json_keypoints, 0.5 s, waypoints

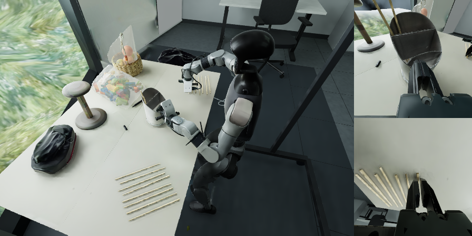R 291 -278 13, -1 -18 -98, 97 22 -5, 3. L 357 41 117, 77 -60 -22, -62 -79 1, 0. Camera 77 655 757, 21 -66 -72, -95 -30 0
{"right": {"points": [292.5, -256.8, 131.6, 279.6, -280.4, 14.0, 302.1, -275.3, 12.8]}, "left": {"points": [265.0, 113.6, 143.8, 350.6, 33.4, 116.9, 363.0, 49.1, 116.8]}}

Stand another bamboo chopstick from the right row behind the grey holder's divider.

{"right": {"points": [296.3, -249.6, 155.7, 286.4, -266.0, 36.8, 306.0, -262.1, 36.3]}, "left": {"points": [264.5, 113.8, 142.2, 349.7, 34.1, 112.3, 362.0, 49.8, 112.1]}}
